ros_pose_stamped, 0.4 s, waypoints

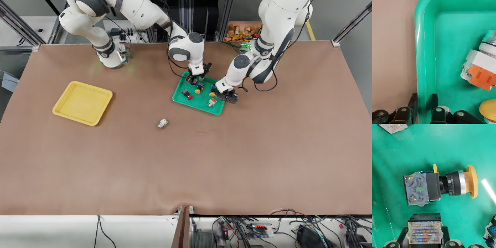R 192 58 36, 0 -1 -100, 86 -51 1, 37. L 327 262 27, 0 -1 -100, -35 -94 1, 16. Camera 828 26 939, -34 -2 -94, 0 100 -2
right_pose: {position: {x: 0.1917, y: 0.0582, z: 0.0358}, orientation: {x: 0.868, y: 0.496, z: -0.004, w: 0.005}}
right_gripper: {position: 0.0370}
left_pose: {position: {x: 0.3270, y: 0.2617, z: 0.0274}, orientation: {x: 0.984, y: -0.179, z: 0.000, w: 0.003}}
left_gripper: {position: 0.0158}

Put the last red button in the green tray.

right_pose: {position: {x: 0.1899, y: 0.0598, z: 0.0246}, orientation: {x: 0.867, y: 0.498, z: 0.000, w: 0.001}}
right_gripper: {position: 0.0000}
left_pose: {position: {x: 0.3217, y: 0.2650, z: 0.0263}, orientation: {x: 0.983, y: -0.182, z: -0.002, w: 0.002}}
left_gripper: {position: 0.0004}
